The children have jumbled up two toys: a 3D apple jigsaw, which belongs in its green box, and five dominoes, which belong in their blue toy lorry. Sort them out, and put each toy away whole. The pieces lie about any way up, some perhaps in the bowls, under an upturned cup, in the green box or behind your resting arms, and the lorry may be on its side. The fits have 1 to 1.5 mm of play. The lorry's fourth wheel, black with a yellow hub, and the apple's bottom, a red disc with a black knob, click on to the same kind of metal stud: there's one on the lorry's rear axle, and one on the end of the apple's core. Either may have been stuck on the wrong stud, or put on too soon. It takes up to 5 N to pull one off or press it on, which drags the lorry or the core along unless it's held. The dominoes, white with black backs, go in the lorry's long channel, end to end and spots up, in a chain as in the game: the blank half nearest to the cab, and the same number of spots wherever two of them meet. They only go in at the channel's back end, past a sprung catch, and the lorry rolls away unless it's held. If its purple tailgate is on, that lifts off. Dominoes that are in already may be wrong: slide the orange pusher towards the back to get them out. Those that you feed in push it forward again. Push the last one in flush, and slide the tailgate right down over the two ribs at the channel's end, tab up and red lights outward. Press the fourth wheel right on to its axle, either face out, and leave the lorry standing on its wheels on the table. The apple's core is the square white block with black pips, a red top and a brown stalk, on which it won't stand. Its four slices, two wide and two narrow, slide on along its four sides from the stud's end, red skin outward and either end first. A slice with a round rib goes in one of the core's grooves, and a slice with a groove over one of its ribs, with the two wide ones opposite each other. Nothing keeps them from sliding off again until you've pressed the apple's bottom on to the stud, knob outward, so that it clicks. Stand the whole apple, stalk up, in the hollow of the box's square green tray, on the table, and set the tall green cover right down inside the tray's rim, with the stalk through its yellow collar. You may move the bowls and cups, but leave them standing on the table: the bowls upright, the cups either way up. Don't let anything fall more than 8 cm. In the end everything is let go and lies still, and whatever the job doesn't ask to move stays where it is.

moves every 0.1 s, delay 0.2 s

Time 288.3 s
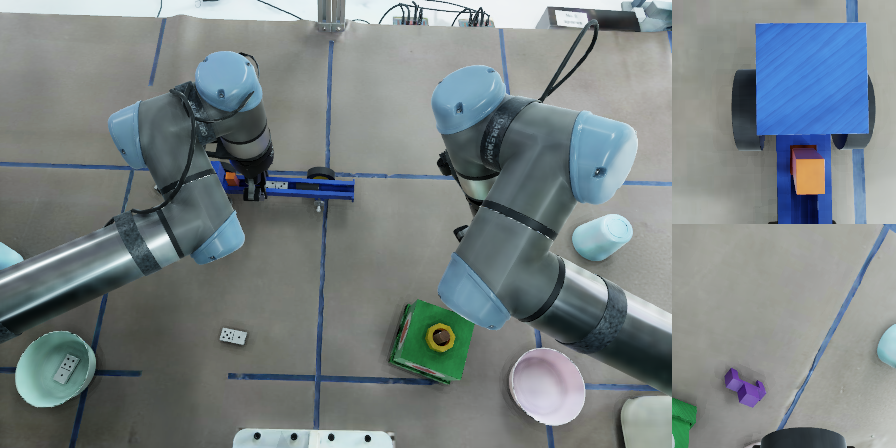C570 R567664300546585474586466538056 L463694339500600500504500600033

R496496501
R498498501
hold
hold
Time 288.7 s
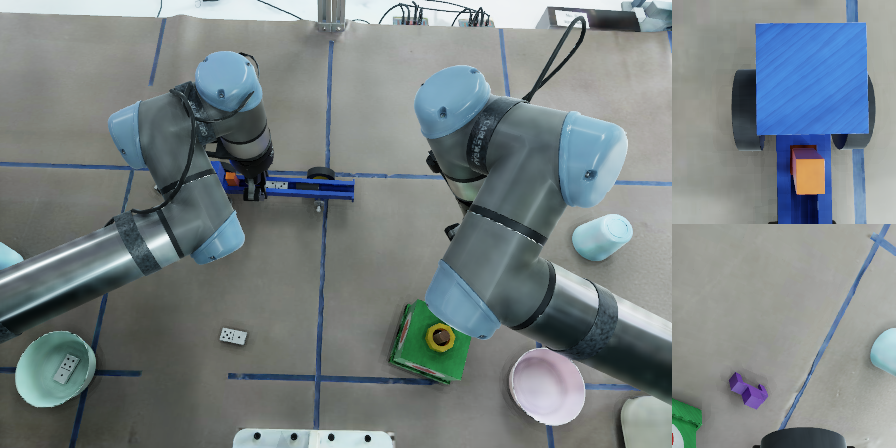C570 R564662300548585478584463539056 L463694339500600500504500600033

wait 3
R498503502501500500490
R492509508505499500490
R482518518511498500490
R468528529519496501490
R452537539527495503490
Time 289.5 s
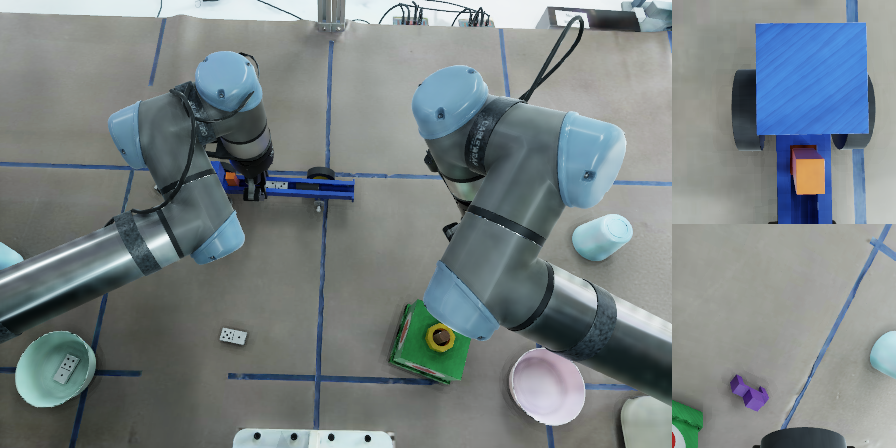C570 R563662301548586479584462539056 L463694339500600500504500600033

R434544546535495506490
R416546549541496510490
R399545547545498516490
R386540542548500522490
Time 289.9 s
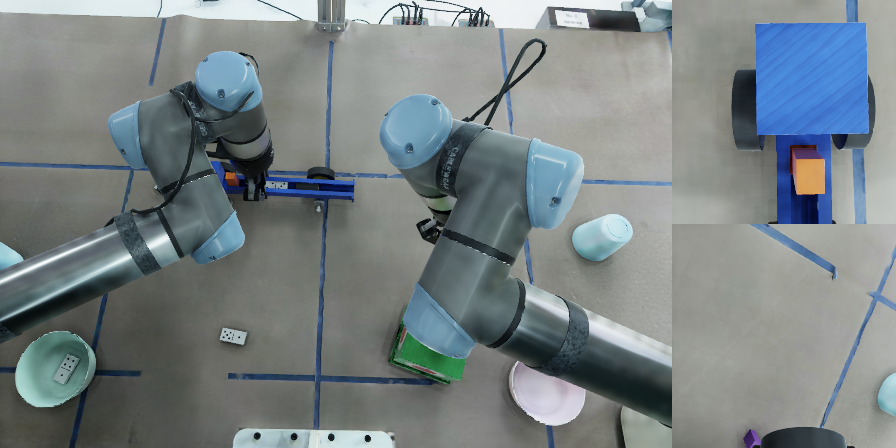C570 R553671310547588499583456534056 L463694339500600500504500600033

R378532533548503528490
R376523523546505533490
R380513512542507536490
R390504502537508537490
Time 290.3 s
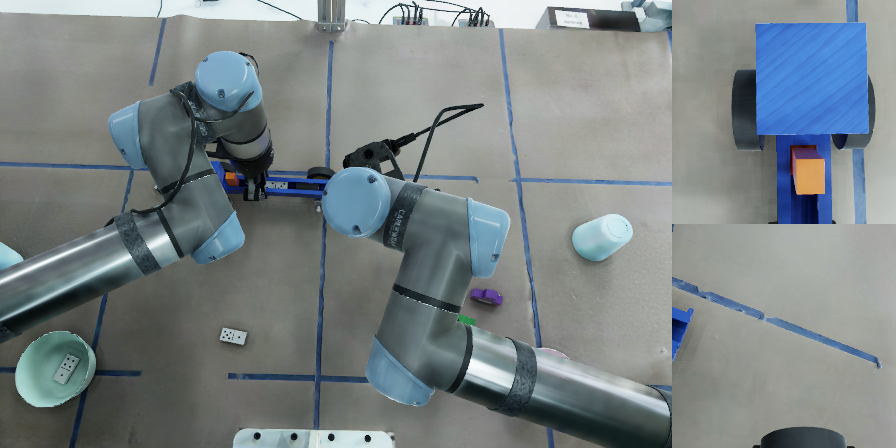C570 R528681322534587535589459518056 L463694339500600500504500600033

R405498495531509536490
R423494491524508531490
R445494491517506524490
R465495493511504516490
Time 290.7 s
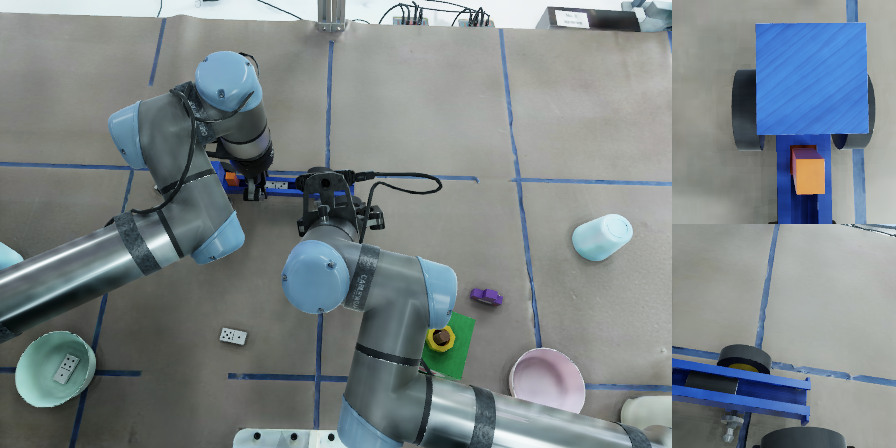C570 R501683324512578561598483502056 L463694339500600500504500600033

R480497496506502509490
R490499498503501505490
R495500499
R498501500
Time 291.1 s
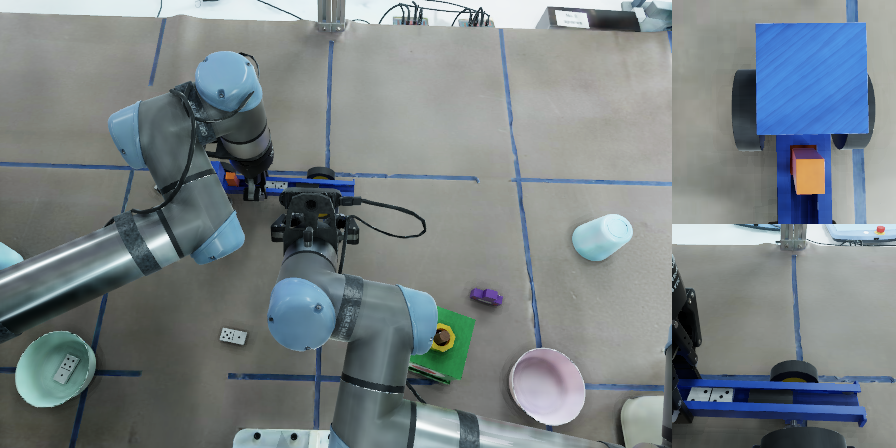C570 R491681323503572570600498497056 L463694339500600500504500600033

hold
hold
hold
R500516500
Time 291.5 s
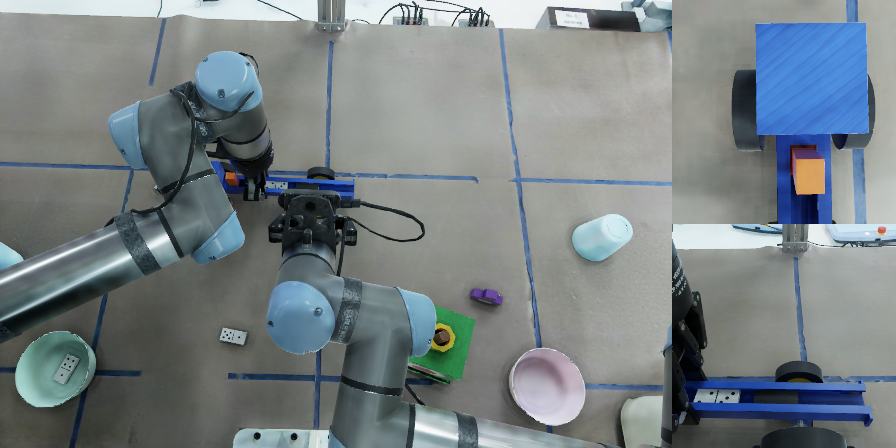C570 R490681323502571570600500497056 L463694339500600500504500600033

R500545500
R500559500
R501552500
R501537500
